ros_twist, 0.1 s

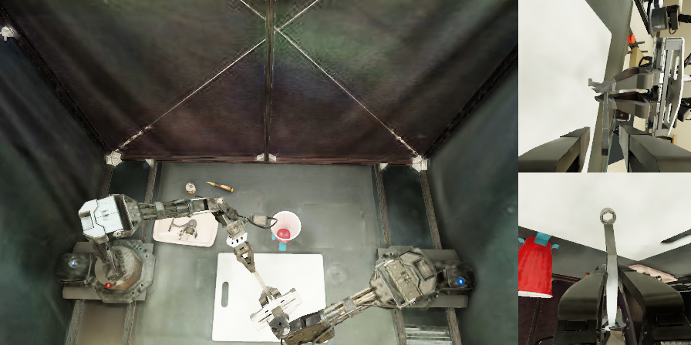R -70 -9 102, 58 26 -78, -52 85 -11, 10. L -4 41 143, -72 -48 -50, -48 -17 86, 26. Camera -219 12 1239, 44 1 -90, 2 -100 0

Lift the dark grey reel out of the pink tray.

right_twist: {linear: {x: -0.002, y: 0.002, z: -0.008}, angular: {x: -0.04, y: -0.04, z: 0.07}}
right_gripper: {position: 0.000}
left_twist: {linear: {x: 0.090, y: 0.064, z: 0.070}, angular: {x: 0.00, y: 0.00, z: 0.00}}
left_gripper: {position: 0.027}
